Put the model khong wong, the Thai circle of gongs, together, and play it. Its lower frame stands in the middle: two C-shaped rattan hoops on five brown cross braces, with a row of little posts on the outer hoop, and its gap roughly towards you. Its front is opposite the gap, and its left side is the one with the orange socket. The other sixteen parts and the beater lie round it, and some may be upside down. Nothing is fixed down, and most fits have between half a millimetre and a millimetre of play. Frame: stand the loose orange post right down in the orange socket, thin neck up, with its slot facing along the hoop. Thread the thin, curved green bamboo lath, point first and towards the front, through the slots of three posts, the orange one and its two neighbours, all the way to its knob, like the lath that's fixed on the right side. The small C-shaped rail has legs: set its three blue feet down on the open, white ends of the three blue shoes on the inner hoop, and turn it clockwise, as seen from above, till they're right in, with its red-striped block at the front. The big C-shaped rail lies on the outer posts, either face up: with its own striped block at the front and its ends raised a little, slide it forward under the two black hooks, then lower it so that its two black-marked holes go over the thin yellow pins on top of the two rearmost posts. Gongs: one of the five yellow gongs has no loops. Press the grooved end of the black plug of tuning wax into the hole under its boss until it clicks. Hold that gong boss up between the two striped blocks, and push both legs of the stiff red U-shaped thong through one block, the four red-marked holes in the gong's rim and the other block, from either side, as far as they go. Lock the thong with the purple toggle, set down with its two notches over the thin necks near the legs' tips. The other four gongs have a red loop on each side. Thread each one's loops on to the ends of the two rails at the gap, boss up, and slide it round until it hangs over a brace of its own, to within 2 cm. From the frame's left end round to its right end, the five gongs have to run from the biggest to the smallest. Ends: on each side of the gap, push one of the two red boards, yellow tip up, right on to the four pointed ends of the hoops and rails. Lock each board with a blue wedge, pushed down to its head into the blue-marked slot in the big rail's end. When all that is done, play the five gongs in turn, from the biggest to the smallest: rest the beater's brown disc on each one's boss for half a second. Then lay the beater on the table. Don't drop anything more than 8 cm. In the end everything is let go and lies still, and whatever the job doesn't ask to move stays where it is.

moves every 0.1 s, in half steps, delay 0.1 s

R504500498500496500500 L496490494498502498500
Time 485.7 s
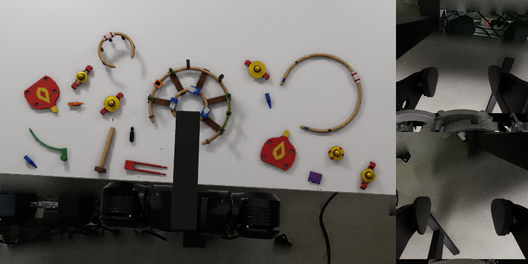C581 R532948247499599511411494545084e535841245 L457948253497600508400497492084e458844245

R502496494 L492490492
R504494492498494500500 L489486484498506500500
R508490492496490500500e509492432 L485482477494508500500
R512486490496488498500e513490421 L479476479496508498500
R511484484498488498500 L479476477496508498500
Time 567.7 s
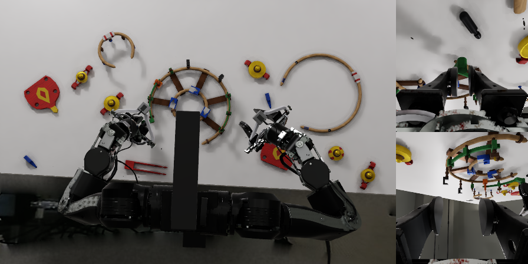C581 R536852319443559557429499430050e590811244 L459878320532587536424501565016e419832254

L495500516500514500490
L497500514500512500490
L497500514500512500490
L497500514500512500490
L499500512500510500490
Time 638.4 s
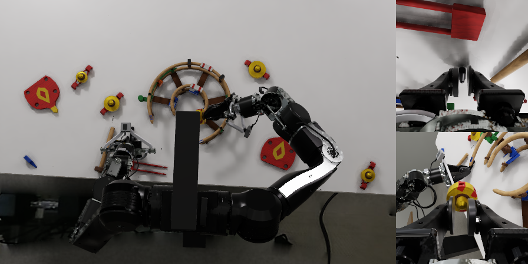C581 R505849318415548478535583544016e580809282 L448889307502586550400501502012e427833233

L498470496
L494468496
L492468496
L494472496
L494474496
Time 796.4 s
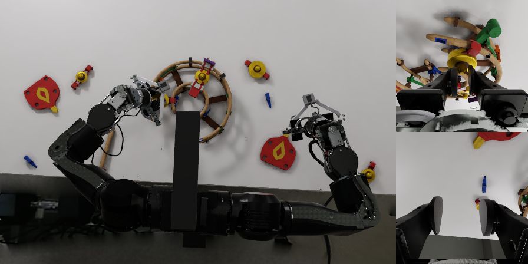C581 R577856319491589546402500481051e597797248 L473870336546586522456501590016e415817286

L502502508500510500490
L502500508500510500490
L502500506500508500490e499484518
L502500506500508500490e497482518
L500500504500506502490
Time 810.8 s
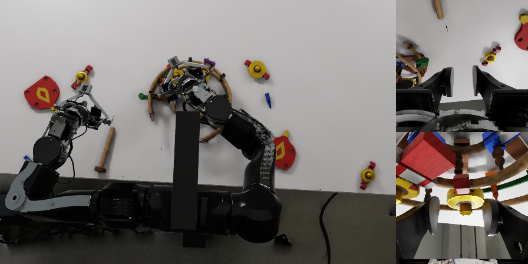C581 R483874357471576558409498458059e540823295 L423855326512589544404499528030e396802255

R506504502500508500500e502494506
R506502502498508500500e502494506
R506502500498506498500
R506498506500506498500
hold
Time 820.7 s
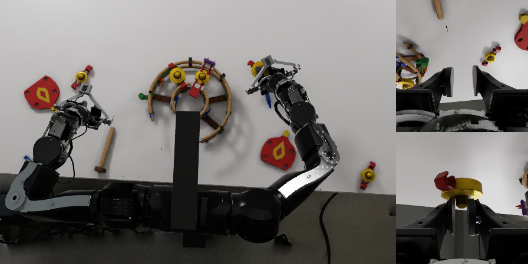C581 R548869362468566568409499458016e580810281 L423855326512589544404499528030e396802255

R502458504
R500458504
R500458506
R498456508
R498456508
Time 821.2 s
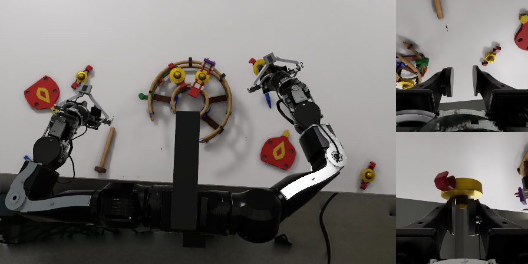C581 R549863361468566568409499458016e583807280 L423855326512589544404499528030e396802255

R498456506
R498456506
R498458506
R498468508
R498480506
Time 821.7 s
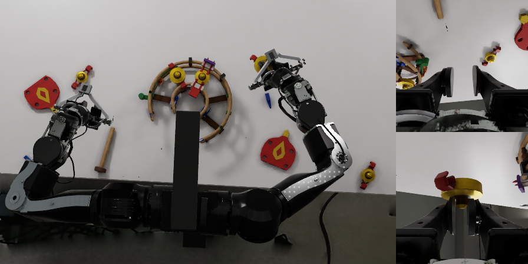C581 R548856362468566568409499458016e585805280 L423855326512589544404499528030e396802255

R498488504
R498490504
R498490504
R498490504
R498494502
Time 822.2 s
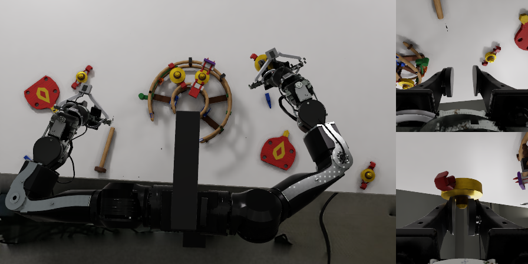C581 R549855362468565569409499458016e585805280 L423855326512589544404499528030e396802255

R498496502
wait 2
R472506491498492500490e494506502
R398522464492472500490e476524511
R308536420486446501490e453548520
R233532375486422505490e425570525
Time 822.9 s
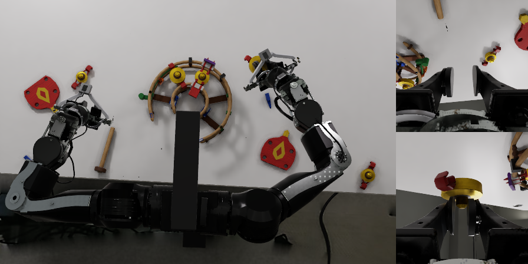C581 R534857357460568561416499446016e581808282 L423855326512589544404499528030e396802255

R312520406490444506490e445552516
R319500391494444506490e436554513
R318484371502438500490e422558509
R283456345508428512490e404566506
R322450361511440514490e412556500
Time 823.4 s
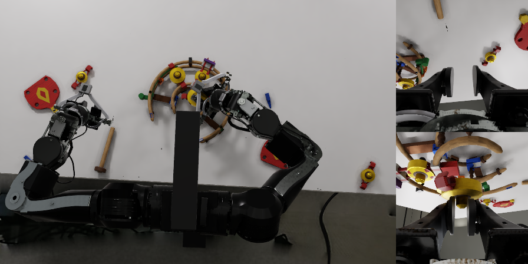C581 R485855328432568529457496410016e567819285 L423855326512589544404499528030e396802255

R400466412508464508490e442536494
R456484460504484504490e472518495
R488498489
R498504498
R498504496
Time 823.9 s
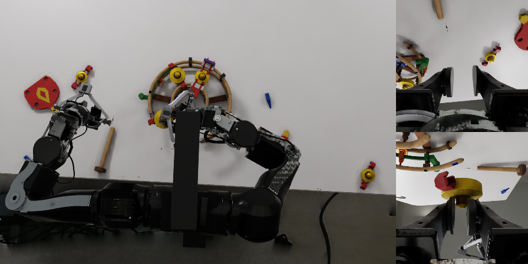C581 R473850317426564521472499404016e557825285 L423855326512589544404499528030e396802255

R498504496
R498502498
hold
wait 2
R498512502e498504496
R498540506500502500490e497510488
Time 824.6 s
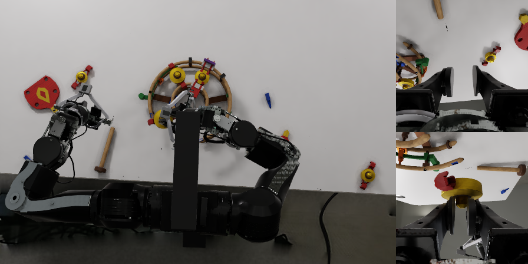C581 R473851317426564521472500404016e557826284 L423855326512589544404499528030e396802255

R496576506e495516478
R500602496e493520474
R503600484e493518472
R505572482e495514480
R501534486e498506490
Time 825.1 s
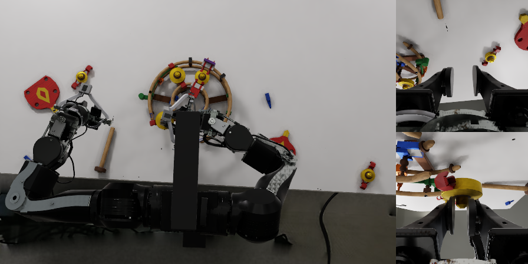C581 R473870317427565522471499404016e556829281 L423855326512589544404499528030e396802255

R498508494
R496498500
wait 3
R498498502
R498498504
R498498506
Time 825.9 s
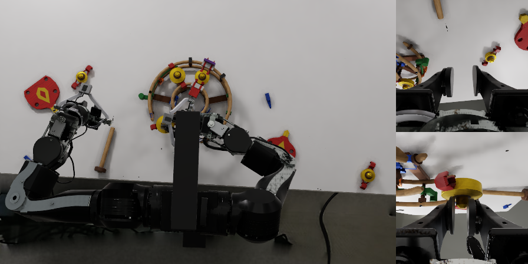C581 R473871317427564521471499404016e555830279 L423855326512589544404499528030e396802255

R498498506
R498498506
R498498506
R498498504
R498498504
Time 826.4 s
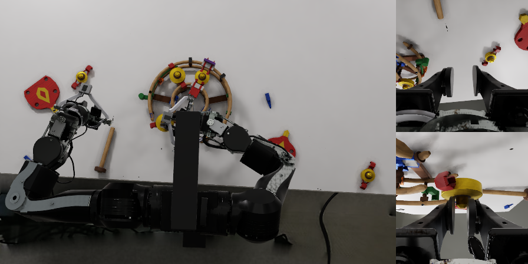C581 R473871318427565522471499404016e555829280 L423855326512589544404499528030e396802255

R498498504500500498490
R498498506
R498498504
hold
hold
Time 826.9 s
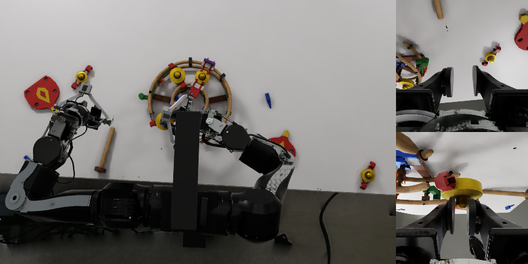C581 R472871319427565522471500404016e554829281 L423855326512589544404499528030e396802255

hold
hold
R498500504
R498500510
R497498514
R495498516
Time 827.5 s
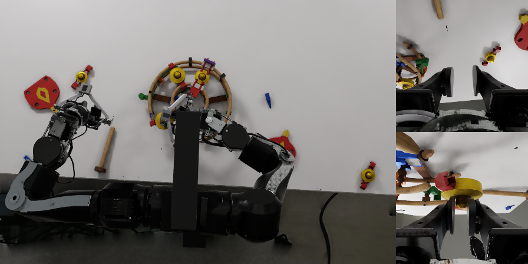C581 R472871320428566522471500404016e554829282 L423855326512589544404499528030e396802255

R493496518
R495496516
R497498514
R497498516
R497498518e499490516
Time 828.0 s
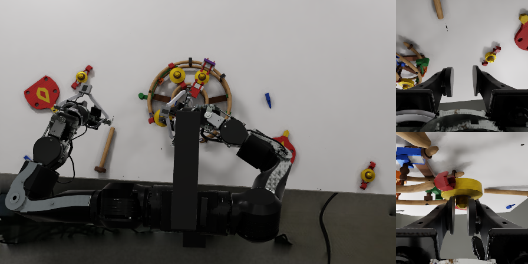C581 R471871323427565521472499404016e552828284 L423855326512589544404499528030e396802255

R499498512e501490516
R498498510
R500500510
R498500508
R498500508
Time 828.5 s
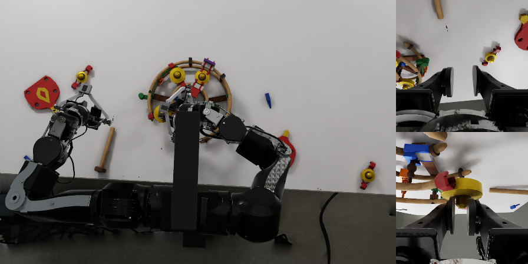C581 R471871325428565522471500404016e552827286 L423855326512589544404499528030e396802255

R496500506
R498498506
R498498506
R498500506
R498500506
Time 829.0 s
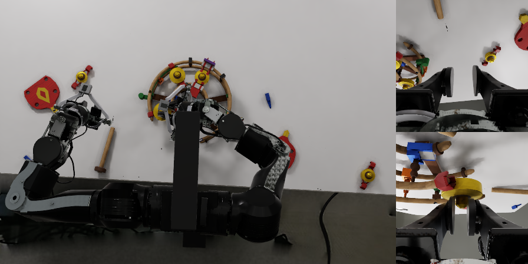C581 R471871327428565522471500404016e551826287 L423855326512589544404499528030e396802255

R498498506
R498498506
R498498506
R498500506
R498500506
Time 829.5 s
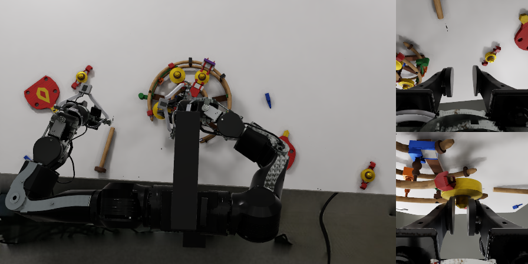C581 R470871328428565522471500404016e550826288 L423855326512589544404499528030e396802255

R498498508
R500498508e500492510
R500498506
R502500504
hold
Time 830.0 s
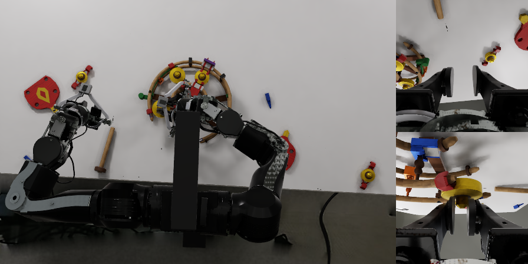C581 R470871329427565521472500404016e550825289 L423855326512589544404499528030e396802255

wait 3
R498500508500506500490
R497500518500512500490
R499502514500510500490
R497502512498514500490
R497502514498520498490
